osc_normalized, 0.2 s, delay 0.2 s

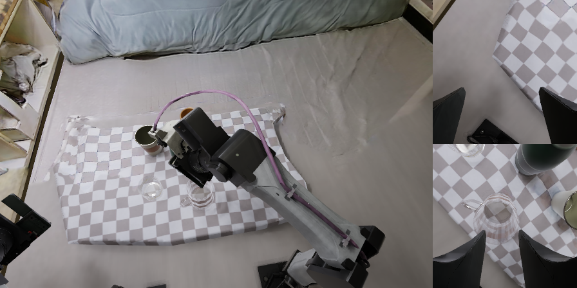R 285 2 213, 37 43 -82, 78 -63 1, 37. L 193 409 215, 52 42 -74, 64 -77 1, 87. Camera 57 -17 755, 48 -8 -87, -16 -99 0

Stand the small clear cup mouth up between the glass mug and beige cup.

[-0.068, -0.300, 0.008, 0.037, -0.048, -0.232, 0.13, 0.002, 0.004, -0.002, 0.000, 0.000, 0.000, -1.00]
